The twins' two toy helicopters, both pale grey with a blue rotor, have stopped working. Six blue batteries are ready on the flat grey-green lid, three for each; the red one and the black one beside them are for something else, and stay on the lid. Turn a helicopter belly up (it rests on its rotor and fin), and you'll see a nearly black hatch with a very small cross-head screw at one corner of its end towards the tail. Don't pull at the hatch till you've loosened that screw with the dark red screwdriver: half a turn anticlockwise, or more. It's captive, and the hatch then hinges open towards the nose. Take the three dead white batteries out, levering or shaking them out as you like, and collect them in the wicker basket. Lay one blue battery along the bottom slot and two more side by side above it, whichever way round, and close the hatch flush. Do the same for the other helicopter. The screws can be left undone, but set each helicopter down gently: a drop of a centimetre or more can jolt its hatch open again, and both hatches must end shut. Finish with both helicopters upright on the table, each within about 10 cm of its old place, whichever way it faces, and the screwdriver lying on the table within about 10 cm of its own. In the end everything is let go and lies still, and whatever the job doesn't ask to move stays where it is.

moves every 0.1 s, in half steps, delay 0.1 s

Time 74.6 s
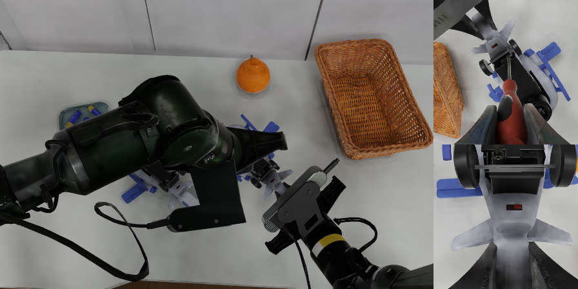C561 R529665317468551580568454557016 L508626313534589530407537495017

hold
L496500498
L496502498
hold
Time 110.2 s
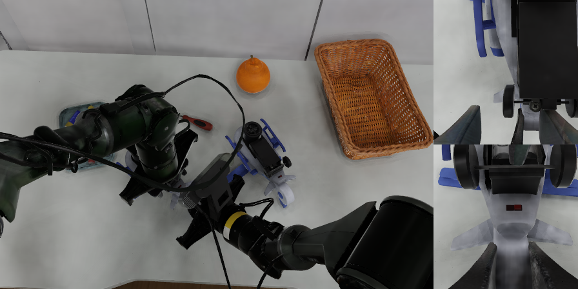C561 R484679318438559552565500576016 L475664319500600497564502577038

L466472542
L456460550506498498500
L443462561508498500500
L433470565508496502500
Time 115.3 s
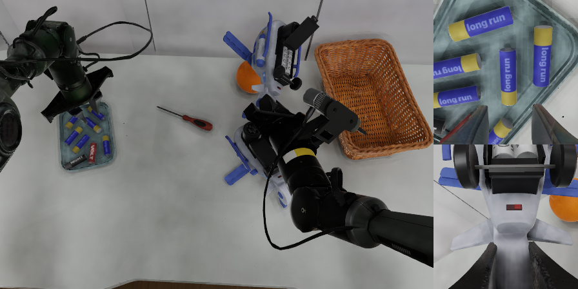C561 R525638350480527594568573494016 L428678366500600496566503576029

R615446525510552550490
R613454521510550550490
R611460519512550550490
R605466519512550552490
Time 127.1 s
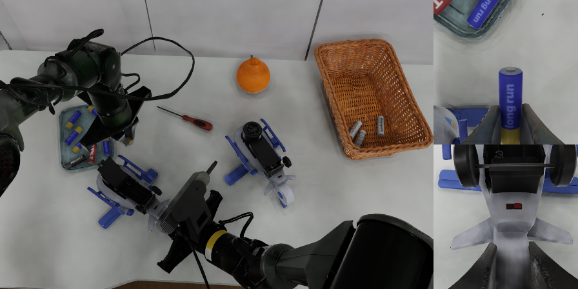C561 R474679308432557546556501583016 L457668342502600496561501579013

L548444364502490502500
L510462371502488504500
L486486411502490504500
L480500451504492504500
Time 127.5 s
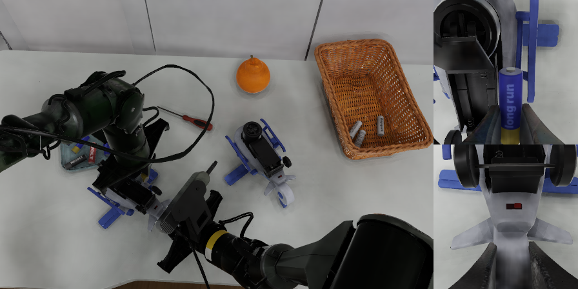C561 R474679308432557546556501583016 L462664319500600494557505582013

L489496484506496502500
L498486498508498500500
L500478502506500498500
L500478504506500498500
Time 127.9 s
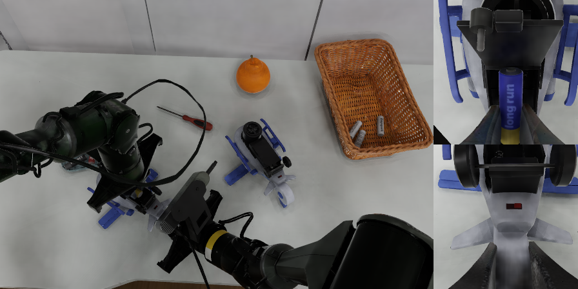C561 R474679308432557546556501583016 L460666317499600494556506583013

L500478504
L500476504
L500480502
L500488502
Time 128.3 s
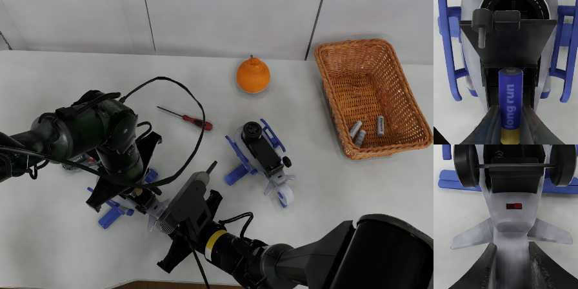C561 R474679308432557546556501583016 L460664317500600497556503583013

L500494500
hold
hold
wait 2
L504500494
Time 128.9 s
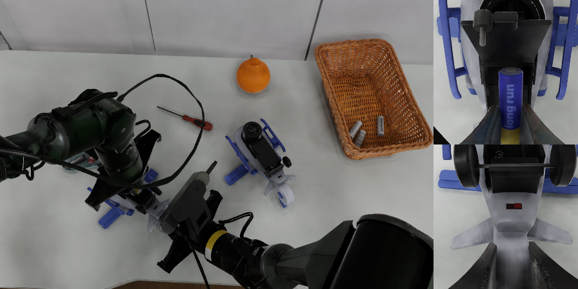C561 R474679308432557546556501583016 L460663317500600497556502583013

L506502490500498500500
L504508490
L500514492
L498520494
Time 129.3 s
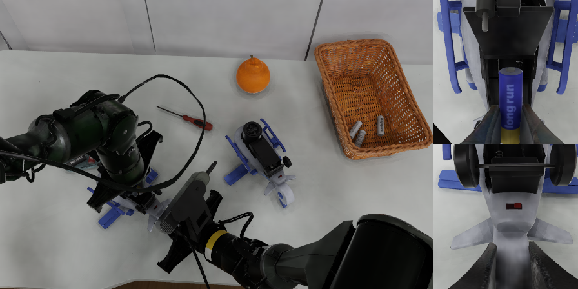C561 R474679308432557546556501583016 L461663316500600497555503584013

L500522498
L500526500
L502528500
L500524500
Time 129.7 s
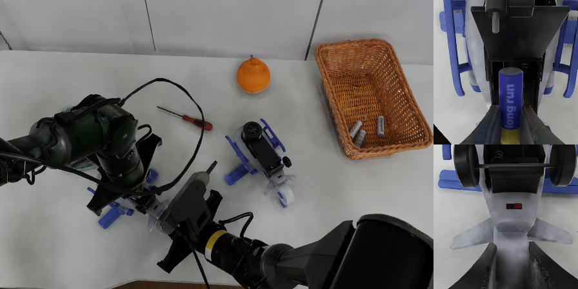C561 R474679308432557546556501583016 L461665316500600497555503584013

L500518500
L500514500498500500514
L500514498498500500508
L500514498
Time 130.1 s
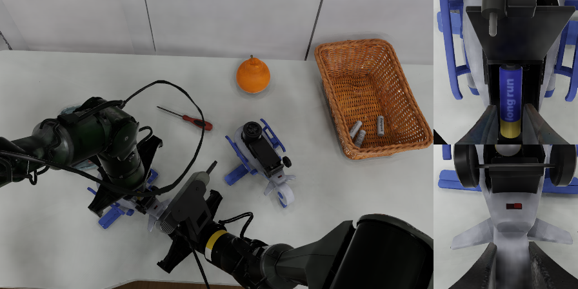C561 R474679308432557546556501583016 L461666316499600497555503584023

L500510500
L500506500
hold
hold
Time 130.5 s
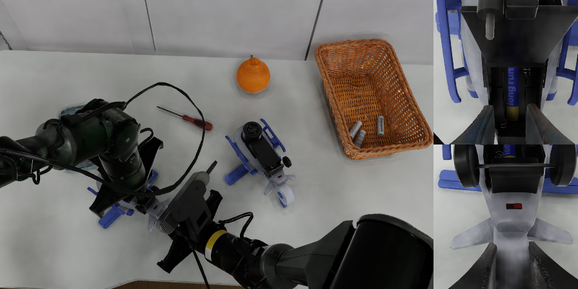C561 R474679308432557546556501583016 L461667316499600497555503584021

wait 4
L500480500
L500458500
L515444525504502492500
L532434551507504484500
L530446597511508475500
L520460629513510473500
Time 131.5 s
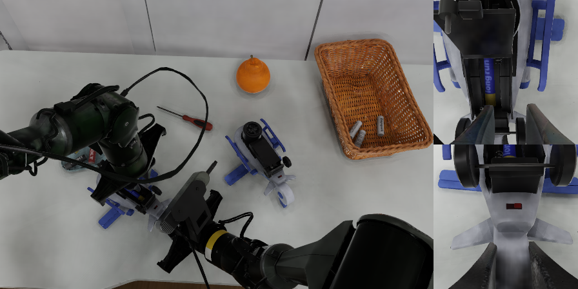C561 R474679308432557546556501583016 L465660324507600501556496583021

L480490641511512481500
L448510638509510488500
L417528624506508496500
L399536615506506498500
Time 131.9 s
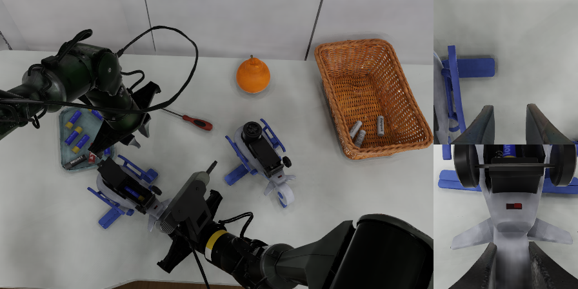C561 R474679308432557546556501583016 L458662346515599504559488580021

L390542603506506502500
L386546597508506502500
L388546595512504501500
L392546595516504501500
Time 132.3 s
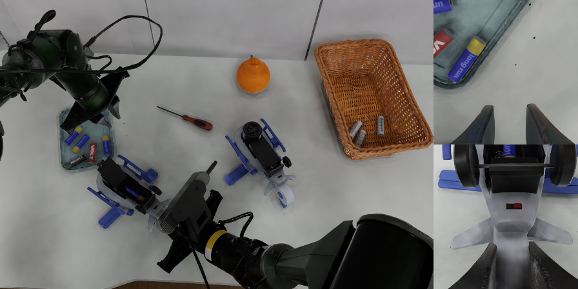C561 R474679308432557546556501583016 L438672361514599505561488579021

L417534582516504499500
L439524571518504499500
L470506547514502499500
L491494528510502500500
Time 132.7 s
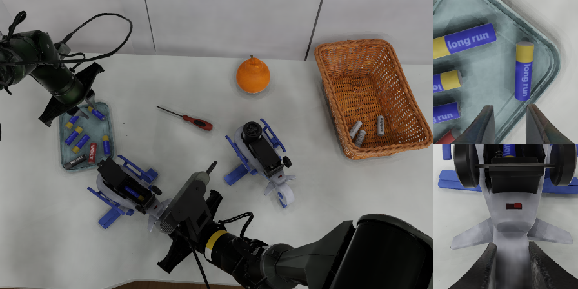C561 R474679308432557546556501583016 L425680371514598511561483577021

L503486518506502498500
L503484514
L505484512
L504484510
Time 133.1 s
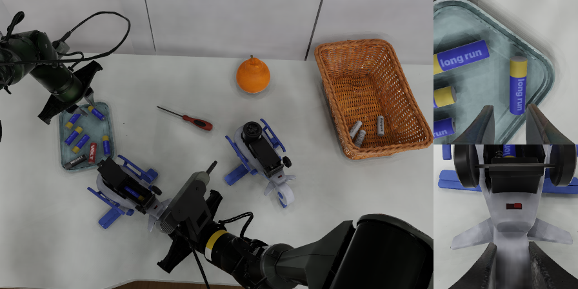C561 R474679308432557546556501583016 L426680373514598512562481576021

L504488506
L502490502
L502494500
L500496498
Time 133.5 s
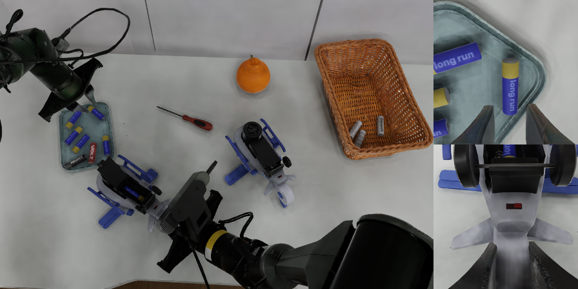C561 R474679308432557546556501583016 L426679374515598514562480576021

L500496500
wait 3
L504518504
L508540506
L508548506
L508554508
L508548506
L508544506
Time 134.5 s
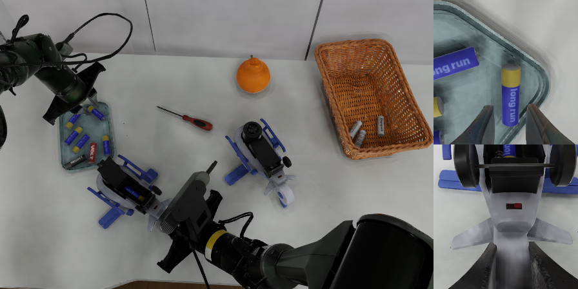C561 R474679308432557546556501583016 L427685374515598513562480576021

L506540506
L506538506
L506530506
L504520504
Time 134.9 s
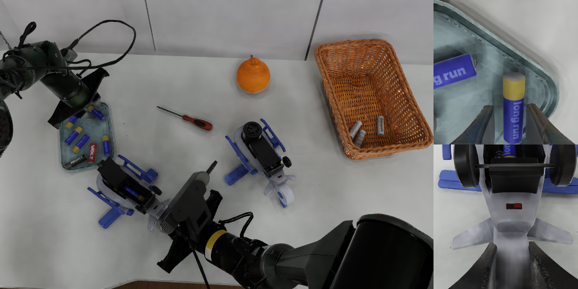C561 R474679308432557546556501583016 L427689375515598513561481576021

L504514504
L502512506
L504512504502500502487
L502512504502500502487
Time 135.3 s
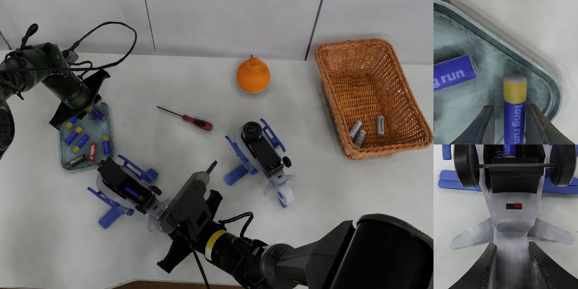C561 R474679308432557546556501583016 L427690375515598513562481576014

L502508504502500500494
L500508500
L500508498
L500508498
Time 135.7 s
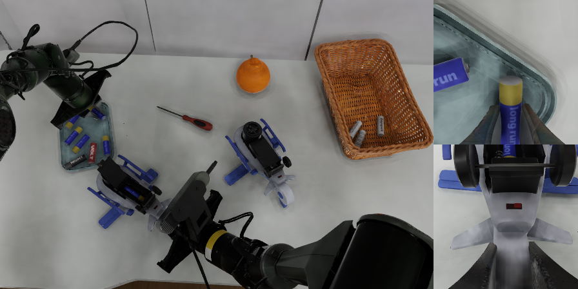C561 R474679308432557546556501583016 L428690376515598514562480576013

L500508496498500500504
L500508496
L500506496
L500506496
L500506496
L500506496
L500506496
L500504498
L500504498
L500504498
L500504498
L500504498
L500504498
L500504498
L500504498
L500504498
L501474488
L501444478
L534420446496500500500
L565396425494500498500
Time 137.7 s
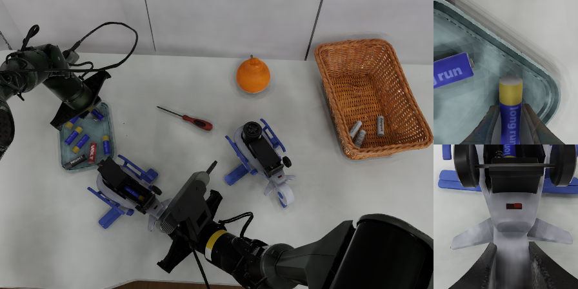C561 R474679308432557546556501583016 L429688372515598512561481577013

L588382412
L594382408498500498500
L592390400
L590396396500500500500
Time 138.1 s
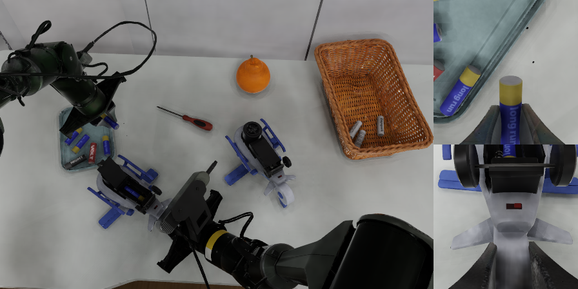C561 R474679308432557546556501583016 L444673357516598508562483577013

L585402390
L585406388502500502500
L567424375496494508500
L550442364493488512500
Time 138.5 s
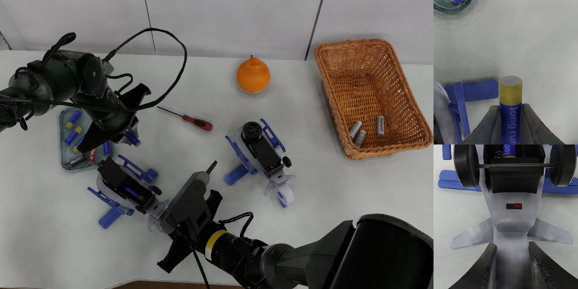C561 R474679308432557546556501583016 L460661339515599507563485576013

L506472372485482521500
L473494385481478527500
L463508424487482521500
L468512453495486514500
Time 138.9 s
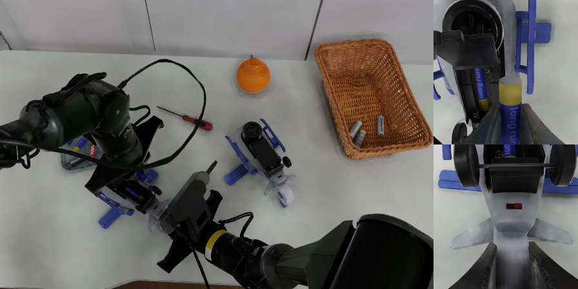C561 R474679308432557546556501583016 L460661319502600497557502582013

L481500481500494506500
L492488496504496502500
L496482506506498498500
L498482506508498498500
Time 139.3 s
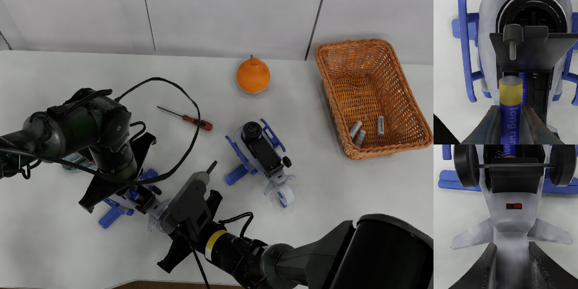C561 R474679308432557546556501583016 L458664316499600494555506583013

L498480506508498498500
L498480506506498498500
L498482506
L498488504
L498492506
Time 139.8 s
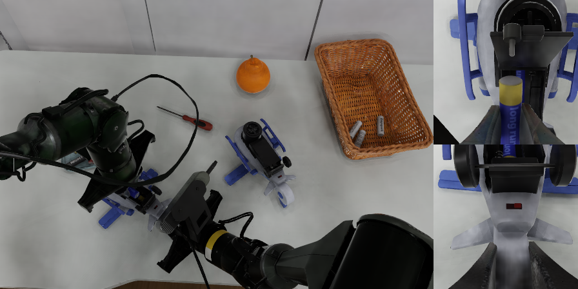C561 R474679308432557546556501583016 L458662316500600496555504583013

L498496504
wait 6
L502506498
L504512498
L504518498
L502524498
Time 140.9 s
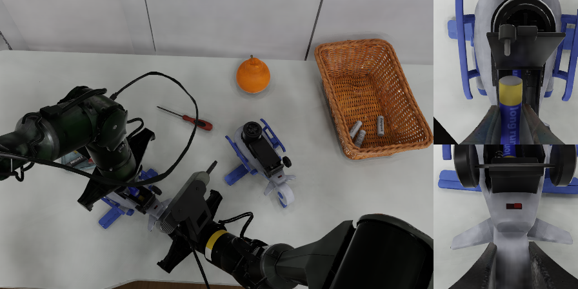C561 R474679308432557546556501583016 L458661317500600497555503584013

L500528496
L500530496
L500524496
L500518496
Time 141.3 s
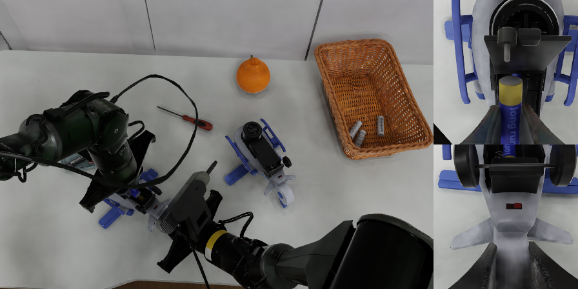C561 R474679308432557546556501583016 L458664317500600497555502584013

L500514496500500502514
L500514496498500502508
L500510496
L502506496
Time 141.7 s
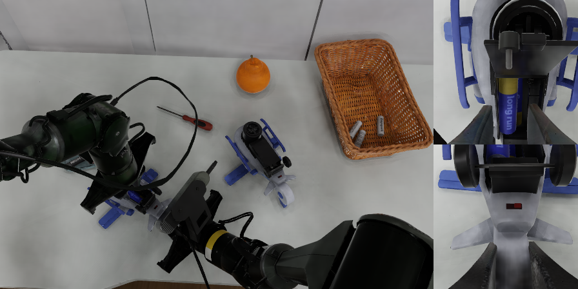C561 R474679308432557546556501583016 L458665317499600497554503584021

L502504498
hold
hold
hold
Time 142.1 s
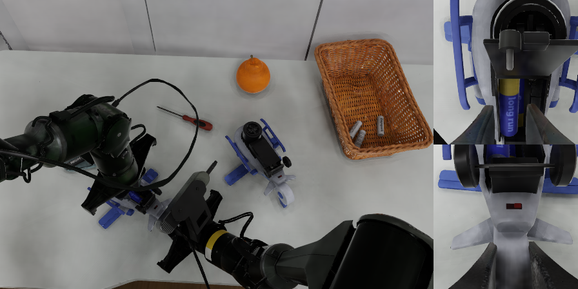C561 R474679308432557546556501583016 L458666317499600496555503584021

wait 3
L500478500
L498454498
L484422505506516498500
L470398507510532498500
L451400526512554497500
L438412541510566500500
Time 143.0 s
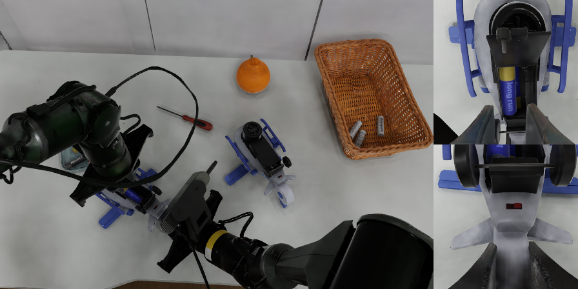C561 R474679308432557546556501583016 L455654318501600501565499576021

L431444561508576502500
L429466571506578504500
L428498583504580504500
L426522589500578504500
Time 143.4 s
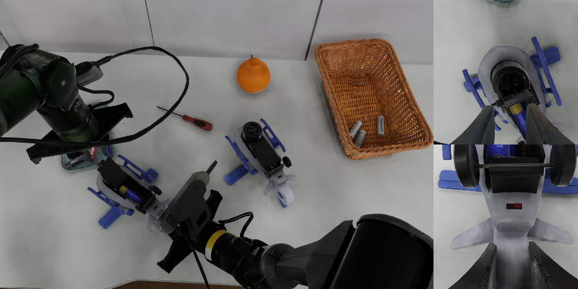C561 R474679308432557546556501583016 L443647330501600504590497543021

L424546591498578504500
L422560594498578504500
L426576589500580502500
L430586585502580502500
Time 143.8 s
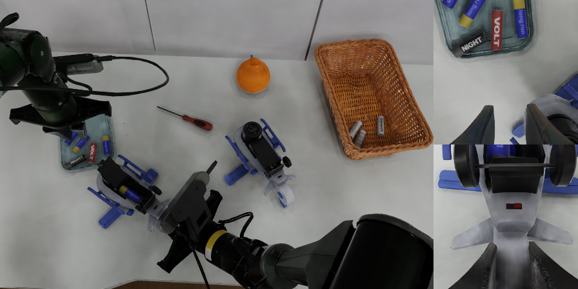C561 R474679308432557546556501583016 L430658344500600499600500501021

L445590570500576502500
L457590562500574504500
L478570545500560502500
L491552532502548502500
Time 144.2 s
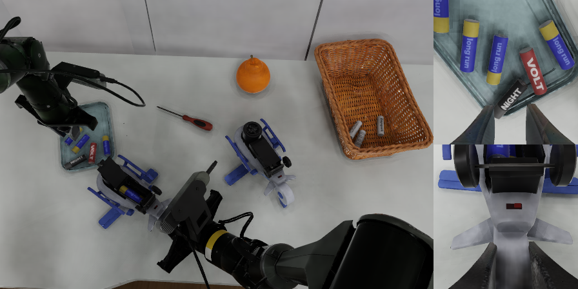C561 R474679308432557546556501583016 L421675353498600496592500461021

L497522520504528500500
L499504516506514500500
L499492514506504500500
L499492512
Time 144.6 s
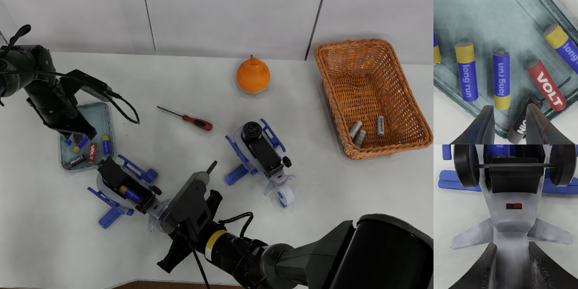C561 R474679308432557546556501583016 L421679354498600496587500451021

L498492510
L498492510
L498492508
L500494506
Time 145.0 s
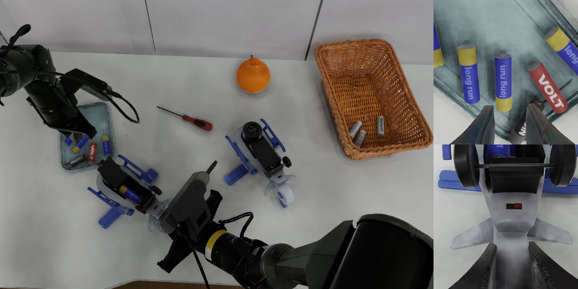C561 R474679308432557546556501583016 L421679355498600497587501451021

L500494504
L500496504
L500496502
hold
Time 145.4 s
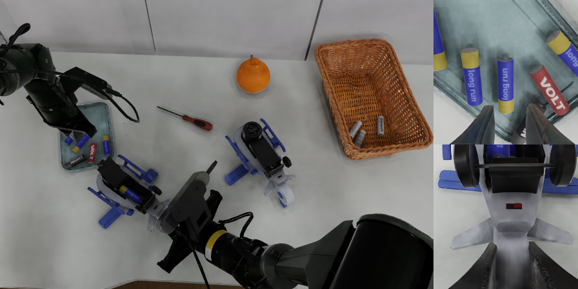C561 R474679308432557546556501583016 L421678355498600498587501450021

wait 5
L498522500
L496544500498498500500
L496552500
L496556494
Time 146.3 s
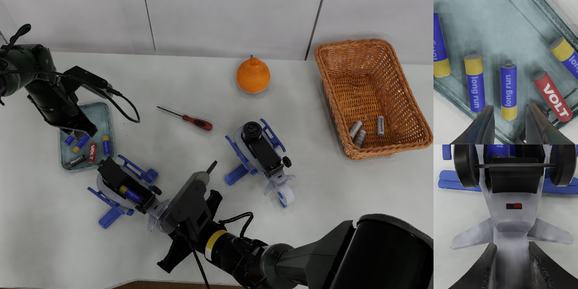C561 R474679308432557546556501583016 L421681357498600500587502450021

L498548492
L498542494
L498540494
L498540492
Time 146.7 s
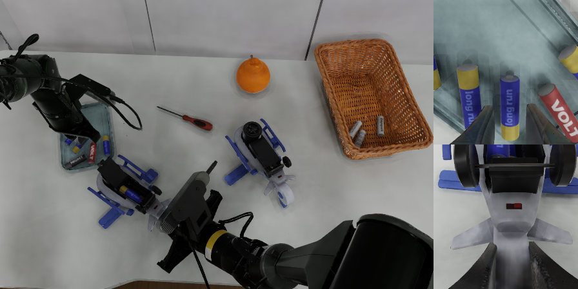C561 R474679308432557546556501583016 L421686357498600499587502450021

L498530490
L498522490
L498516492
L498514492
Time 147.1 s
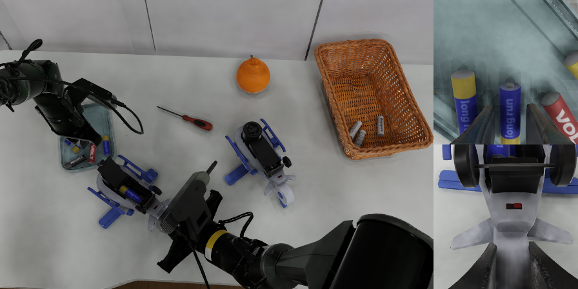C561 R474679308432557546556501583016 L421689356498600499587502451021

L498514492496498500487
L500512492498498500487
L500506494498498500494
L500506496
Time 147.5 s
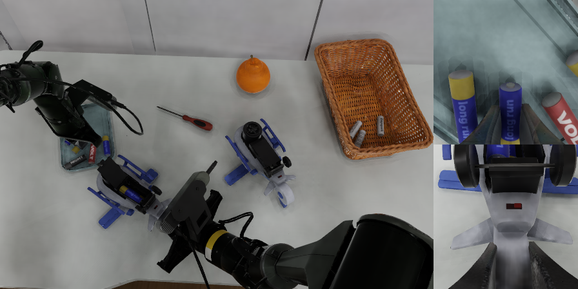C561 R474679308432557546556501583016 L421690356498600499587501451013

L500506496
L500506496
L500504496498500500504
L500504496
L500504496
L500504496
L500504496
L500504496
L500504498
L500504498
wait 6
L506470498500496500500
L512440497
L542418498500470498500
L568398503502448498500
L600382506508430498500
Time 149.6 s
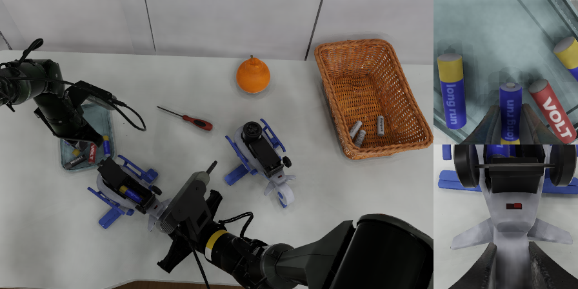C561 R474679308432557546556501583016 L425685353499600493593499463013

L616376499510424498500
L621376479510424494500
L621378465510422492500
L612388445510422490500
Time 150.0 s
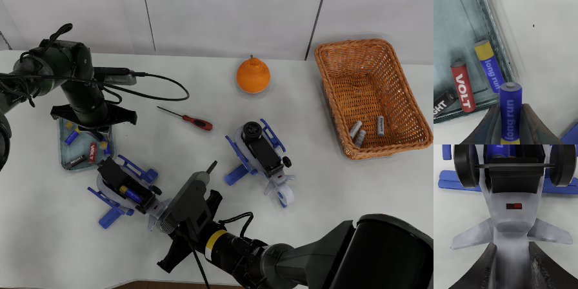C561 R474679308432557546556501583016 L444671350501600495600499504013

L605398427508422490500
L586418414504422490500
L570432411502422492500
L540452410500420496500
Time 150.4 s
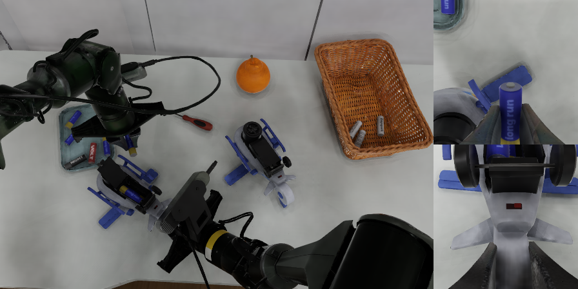C561 R474679308432557546556501583016 L459661336504600496589498545013

L520468413500422500500
L499482428502428506500
L488490446504436510500
L485498473508458508500
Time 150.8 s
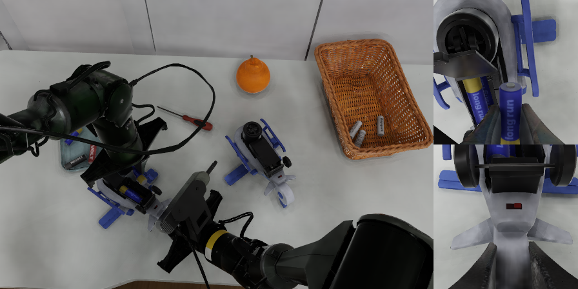C561 R474679308432557546556501583016 L460661320501600492563506577013

L489502488510476504500
L498494504512492499500
L505482512512498497500
L507476516512500495500
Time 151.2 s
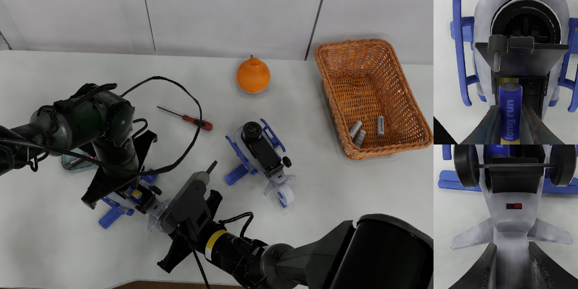C561 R474679308432557546556501583016 L458665317498600491554509584013

L507474514512502495500
L507474514512502495500
L505474514512502495500
L505478512510502498500
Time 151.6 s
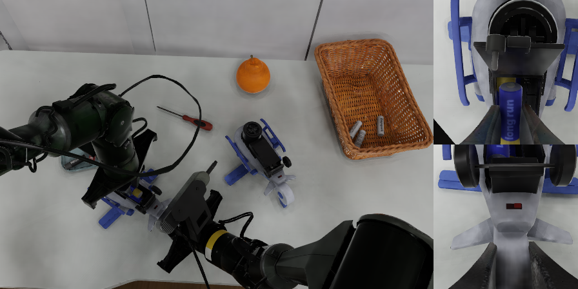C561 R474679308432557546556501583016 L458663318499600494554506584013

L502486508506500498500
L502492506
L502496504
L502498504
